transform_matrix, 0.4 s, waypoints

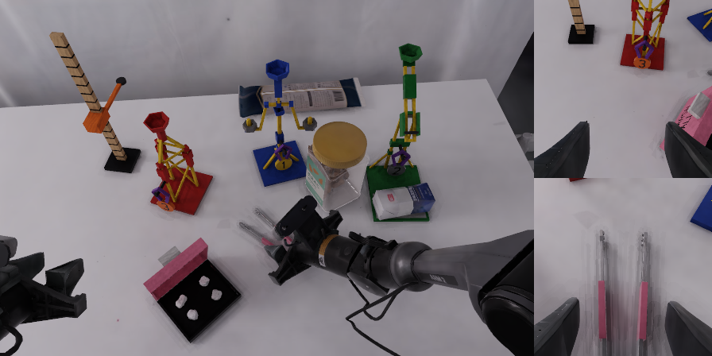R 343 -9 35, 54 54 -64, 70 -71 0, 58. L 232 290 212, 77 -17 -62, -21 -98 0, 47. Camera 3 5 707, 58 1 -82, -4 -100 -4
right matrix: 0.460 0.703 0.542 0.343 0.450 -0.711 0.540 -0.009 0.765 -0.004 -0.644 0.035; gripper: 0.058
left matrix: 0.607 -0.212 0.766 0.232 -0.130 -0.977 -0.167 0.290 0.784 0.002 -0.621 0.212; gripper: 0.047

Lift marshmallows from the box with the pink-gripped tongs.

right matrix: 0.458 0.702 0.545 0.356 0.448 -0.712 0.541 0.004 0.768 -0.004 -0.641 0.023
left matrix: 0.596 -0.193 0.780 0.234 -0.118 -0.981 -0.152 0.294 0.794 -0.002 -0.608 0.213; gripper: 0.048
